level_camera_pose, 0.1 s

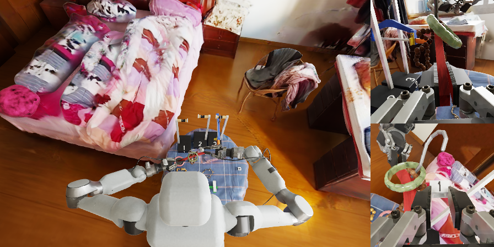R 95 1120 513, -96 17 21, 5 -64 77, 21. L -29 1196 475, 95 5 32, 32 0 -95, 10. Camera 1442, -1 84 54, 100 1 0
R524780378404517521505436577021 L493799369595505532532500405010

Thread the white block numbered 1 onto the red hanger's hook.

R523780378404517521506436577000 L493799369595505532532500405000
